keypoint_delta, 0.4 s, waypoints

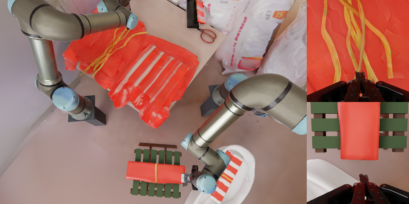R 219 1122 -120, 0 100 0, 7 0 100, 1. L -178 1037 834, 0 100 0, -60 0 80, 3. Camera 1514, -1 96 28, 100 1 0

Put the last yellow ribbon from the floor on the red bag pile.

R500500500500500495500500504 L503506504503500497498500504
